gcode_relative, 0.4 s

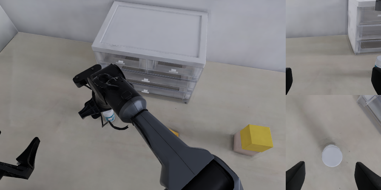R 352 131 123, 22 26 -94, 77 -64 0, 62. L 181 299 192, 97 2 -22, 0 -100 -7, 98. Camera 104 -43 634, 51 11 -85, 21 -98 0

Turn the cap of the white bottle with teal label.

T1 G91 G1 X6.8 Y6.3 Z-40.4 A0.0 B0.0 C0.0 S57.7
